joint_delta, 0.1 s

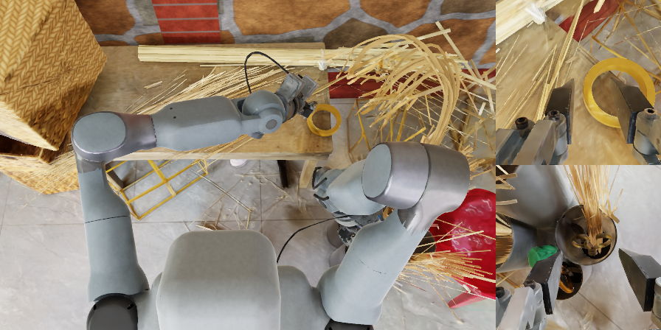R joints -92 -79 28 136 -49 39 -4, 200 -347 427, -21 -36 -91, -66 74 -14, 50. L joints 139 81 -105 -87 -127 28 -33, 579 -222 541, 50 -50 -70, -70 -71 1, 29. Camera -8 -36 1572, 35 0 -93, -2 -100 -1

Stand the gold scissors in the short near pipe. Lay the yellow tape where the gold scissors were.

done
